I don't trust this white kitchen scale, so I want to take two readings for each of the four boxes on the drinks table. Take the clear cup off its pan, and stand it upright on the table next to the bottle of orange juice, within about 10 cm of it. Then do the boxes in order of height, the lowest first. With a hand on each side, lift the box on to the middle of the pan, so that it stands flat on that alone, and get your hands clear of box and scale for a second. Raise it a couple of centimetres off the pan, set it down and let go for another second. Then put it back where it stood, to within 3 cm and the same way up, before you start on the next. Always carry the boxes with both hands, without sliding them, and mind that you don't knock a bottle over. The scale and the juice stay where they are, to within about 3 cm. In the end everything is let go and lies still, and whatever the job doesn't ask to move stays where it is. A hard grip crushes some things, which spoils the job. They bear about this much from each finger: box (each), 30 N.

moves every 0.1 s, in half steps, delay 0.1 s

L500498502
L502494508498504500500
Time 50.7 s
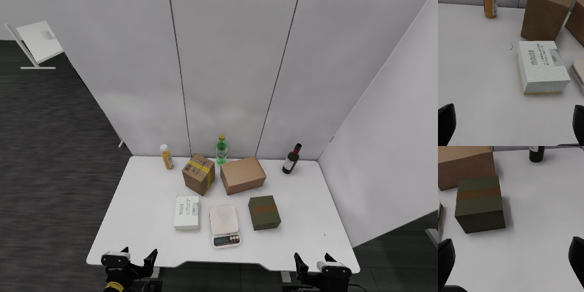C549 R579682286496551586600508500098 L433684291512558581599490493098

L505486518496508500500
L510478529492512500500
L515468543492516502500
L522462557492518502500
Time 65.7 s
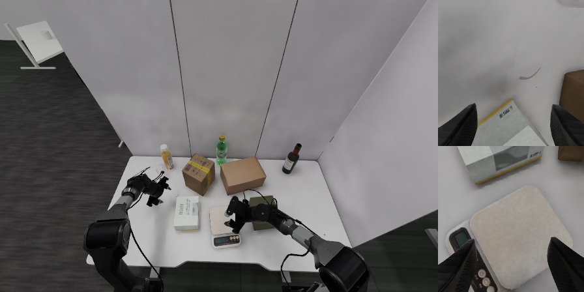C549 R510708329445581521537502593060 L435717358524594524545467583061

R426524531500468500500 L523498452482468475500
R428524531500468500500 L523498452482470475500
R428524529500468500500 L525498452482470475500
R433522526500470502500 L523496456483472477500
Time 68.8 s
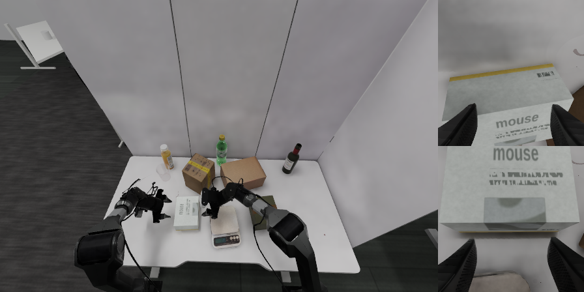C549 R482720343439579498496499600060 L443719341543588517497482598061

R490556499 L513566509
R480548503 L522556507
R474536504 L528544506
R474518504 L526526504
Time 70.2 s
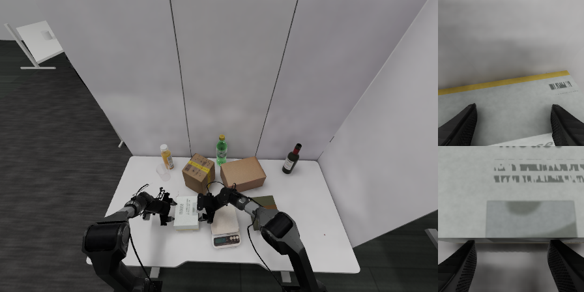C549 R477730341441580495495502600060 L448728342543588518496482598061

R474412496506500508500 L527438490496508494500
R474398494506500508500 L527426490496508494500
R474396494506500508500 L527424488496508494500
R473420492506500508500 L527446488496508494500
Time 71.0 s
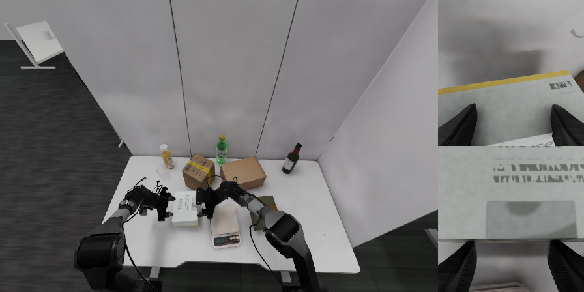C549 R478717341441581496495502600060 L448715342544588518496482598061

R472468496507500510500 L525494490496508496500
R472468496507500510500 L525494490496508494500
R472468496507500510500 L525494490496508494500
R497466490507504510500 L549492487498510496500
R525466484507506510500 L575490483498512496500
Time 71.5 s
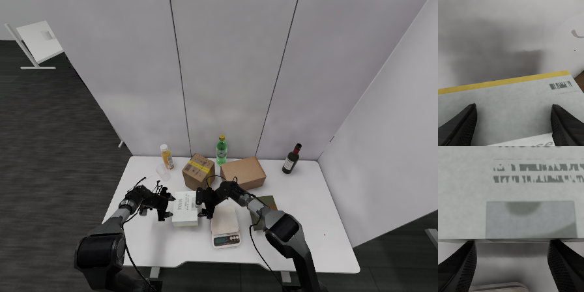C549 R478717341442581495495502600060 L449715342543588518496482598061

R545466483506508508500 L595488482498514496500
R551468485507510510500 L599490484500514496500
R551470485509510509500 L599490486500514496500
R551472487509512509500 L597490488502514496500
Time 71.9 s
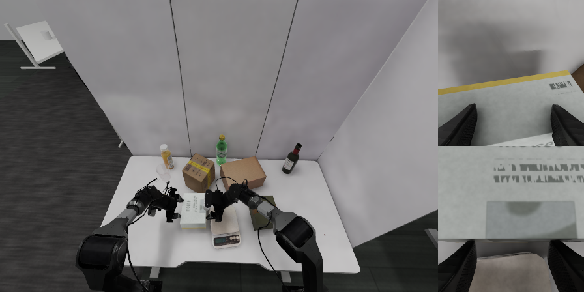C549 R489716337442581496499504600060 L460715339544588515500483599061

R553474489509512509500 L597490488502514496500
R553476489508512507500 L600492490502514496500
R555478489508512507500 L602494490502514496500
R557480488506512508500 L602494490502514498500
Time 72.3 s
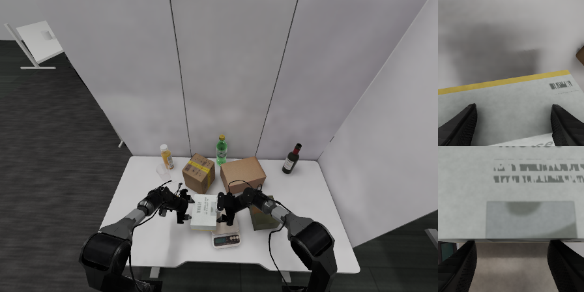C549 R501715334441581500505503600060 L472714338546588513506483598061

R557482486506510508500 L601494488502512496500
R559484488506510506500 L603494488502512496500
R555492489506510506500 L599504488502512496500
R553502489506510506500 L598512490504510496500
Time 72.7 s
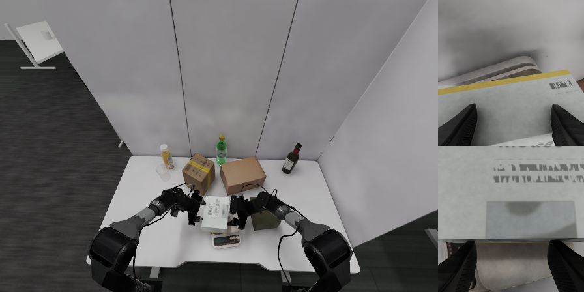C549 R514715330441581503510503599060 L485714336546588511511483598061

R530510494506506506500 L574520491502508498500
R506512502506502506500 L550526495502506498500
R490510505506502506500 L534524498502504498500
R486512507506500504500 L530524496502506496500
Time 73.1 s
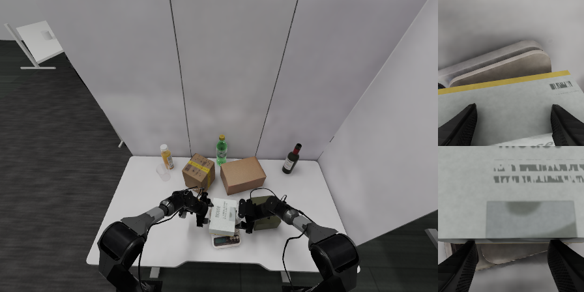C549 R521718329441580506513502599060 L492717335546588510513482597061

R486516503 L528524492500506496500
R486516501 L527522488
R490510503 L520514493498504498500
R494502502502502502500 L514510495500502500500
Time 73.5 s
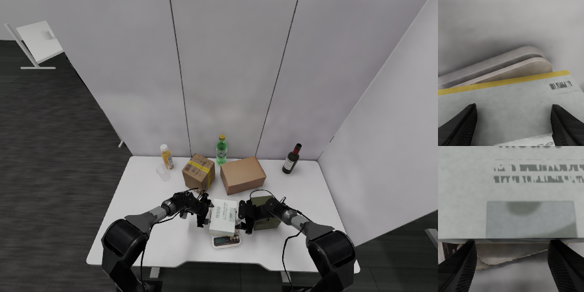C549 R521722330441580507513501599060 L492720336546588510514481597061

R502498502 L506508498
R510498503500504498500 L498506498498502502500
R520498503 L488508499
R528498502 L480508501
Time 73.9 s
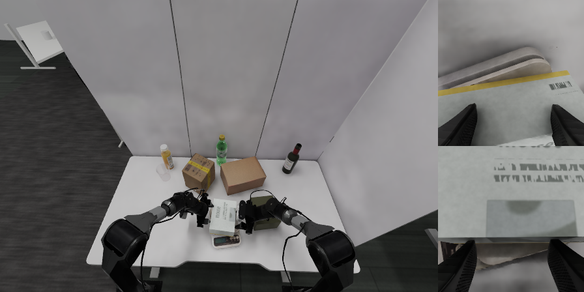C549 R521722330440580507513501599060 L492721336546588510513481597061

R530500498 L476508503
R530502494 L478506503500500502500
R527504490 L480502505
R525502490500498498500 L482500505
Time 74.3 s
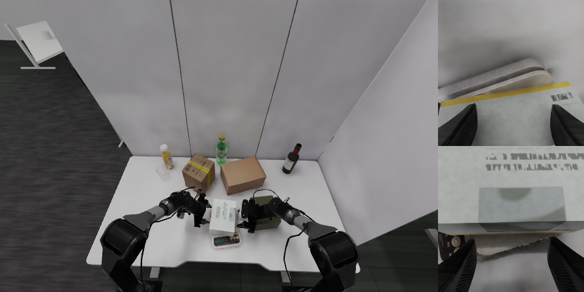C549 R525721331440580509515500599060 L489722336545589509514483598061

R525502490 L482500505
R523502491 L484500505
R519504491 L490500505
R513504491 L494498504
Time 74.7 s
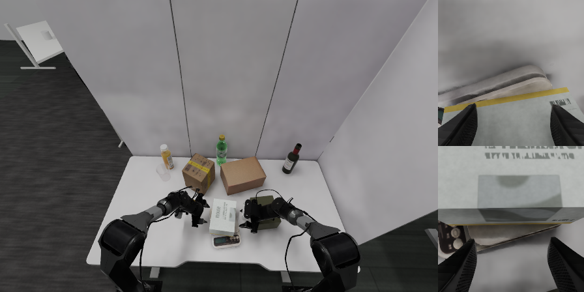C549 R527721331440580509515500599060 L486722336545589509514483598061

R509504491
R509504489
R509504489
R509504489
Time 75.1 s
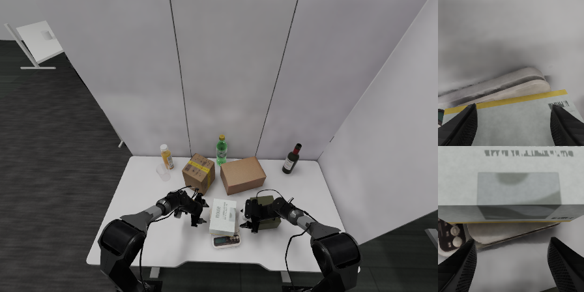C549 R528721331440580509514499599060 L486722337545589509514483598061

R506502494
R504500496
hold
hold
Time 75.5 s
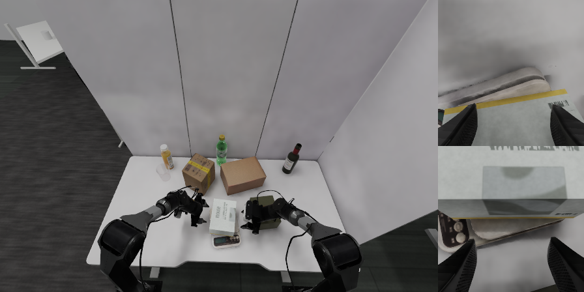C549 R529722330441580508514500599060 L486722337545589509514483597061

hold
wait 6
R476498507 L524500497
R451496515 L550500491
R451496515 L550498493
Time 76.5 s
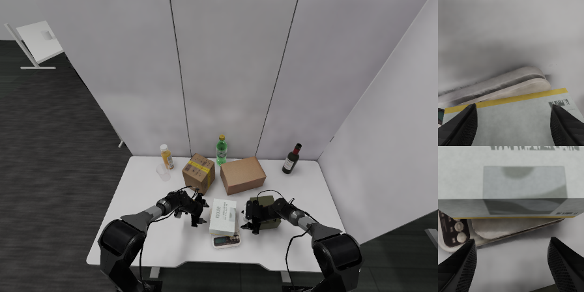C549 R527721330441580508514500599060 L487721336546589509515483597061

R461498514 L538502496500498500500
R479500513502502500500 L522506501
R487500513 L516506501
R489500513504500502500 L518504499500500500500
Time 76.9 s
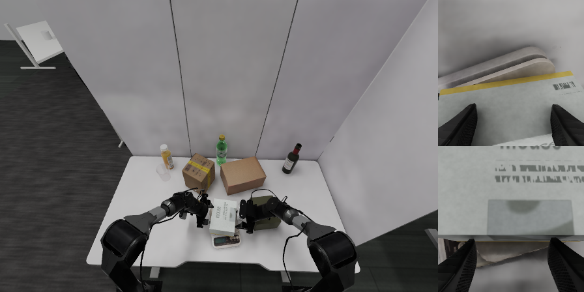C549 R522721330440580506513502599060 L492720335546588509514483598061

R485496513 L520502497502502498500
R483496511 L522500495
R479494509502500504500 L526500494500502496500
R481478511 L524488497
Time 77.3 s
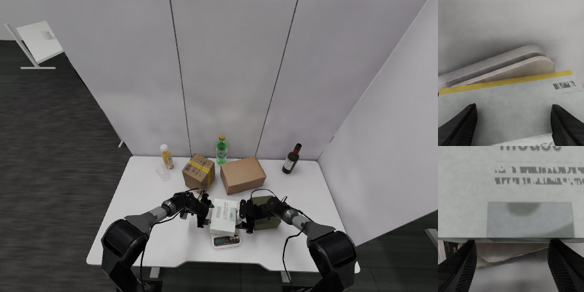C549 R522721330440580506513502599060 L493720335546588510514482597061

R481462511 L524476497502502496500
R481448509 L524460497
R480436505504500506500 L522446495
R478448503504500506500 L522456493
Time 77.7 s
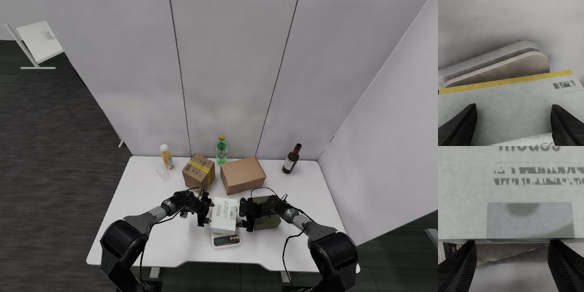C549 R522718331441581507514501599060 L493717336546588511513481597061

R478464503502498506500 L521472491
R478476503502498506500 L521486489
R478480505502498506500 L521490489
R478482505502498506500 L521492491
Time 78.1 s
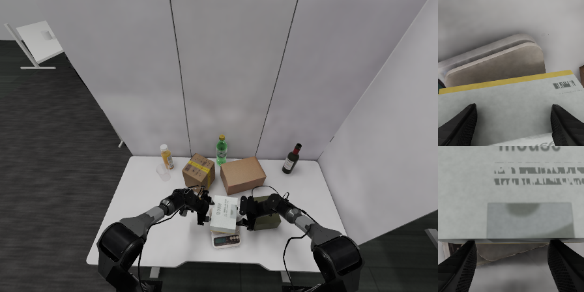C549 R522714331441580507514501599060 L493714336546588511513481597061

R478482505502498506500 L522492493
R480484505 L520492493
R480484505 L520492493
R480484503 L520492493
R480506499 L519514489
R478528495 L517536483
R480534495 L517542483
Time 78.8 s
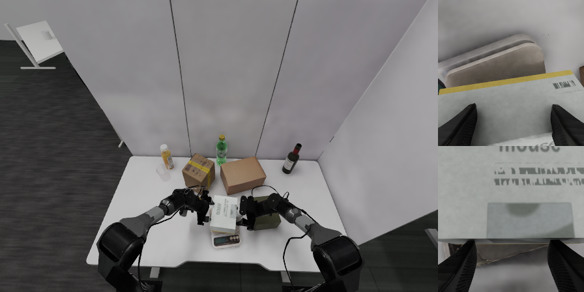C549 R522715331441580507513501599060 L493714336546588511513481597061

R480534499 L519540487
R482526501502498504500 L519530489
R482522501 L517526489498502498500
R486514503500500502500 L513518489
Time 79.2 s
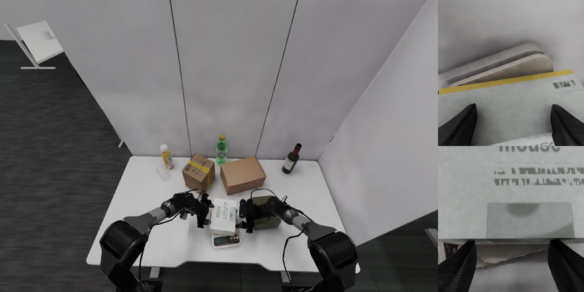C549 R522720330440580507513501599060 L493720335546588511513481597061

R492508504500500500500 L507514492496502500500
R500506504500502498500 L500512494496500502500
R508504505 L490512497
R518504505 L482510499
R526504504 L474512500
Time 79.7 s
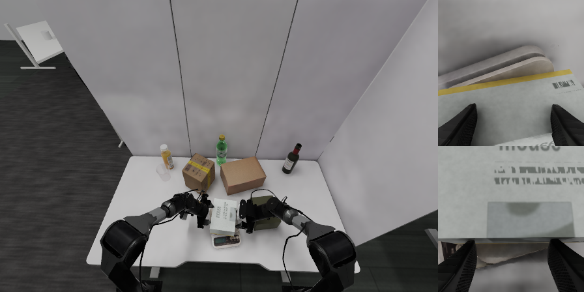C549 R522721330440580507513501599060 L492720335546588512513480597061

R530504500 L472512502
R530504498 L472510500
R528506496 L474508500
R526506496 L474508500
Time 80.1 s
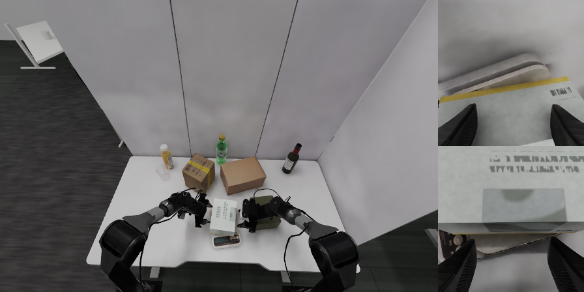C549 R525720331440579508514501599060 L490721336546588511513481597061

R526508496 L474508500
R526508494 L476508497
R520506495 L480508497
R514506495 L486508497
